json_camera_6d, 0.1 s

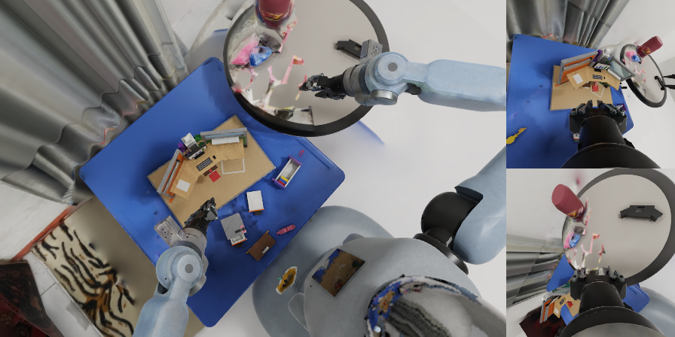R 156 -214 1112, -45 -5 89, 87 23 44, 53. L -120 90 1121, 14 -42 90, 78 -52 -36, 16. Camera 1304, 0 -15 -99
{"right": {"position": [0.156, -0.214, 1.112], "rotation": [0.229, -0.972, 0.060, 0.866, 0.232, 0.444], "gripper": 0.053}, "left": {"position": [-0.120, 0.090, 1.121], "rotation": [-0.614, -0.746, -0.258, 0.777, -0.515, -0.361], "gripper": 0.016}}

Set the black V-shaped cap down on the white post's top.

{"right": {"position": [0.179, -0.228, 1.119], "rotation": [0.382, -0.915, 0.133, 0.799, 0.399, 0.451], "gripper": 0.054}, "left": {"position": [-0.119, 0.090, 1.121], "rotation": [-0.613, -0.747, -0.258, 0.778, -0.513, -0.362], "gripper": 0.016}}
